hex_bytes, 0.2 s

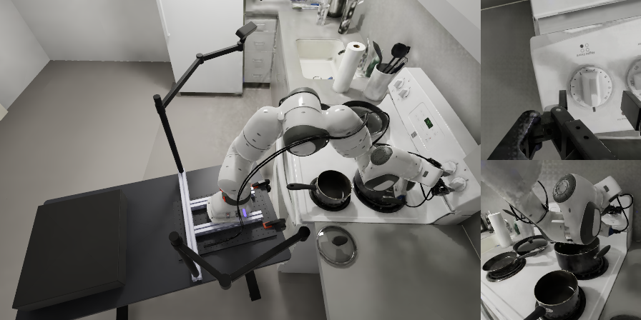R 767 784 490, 91 41 -5, 13 -16 98, 59. Camera 1004, 0 80 60, 100 0 0

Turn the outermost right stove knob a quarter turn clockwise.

7FB80184C7F47ED76F535
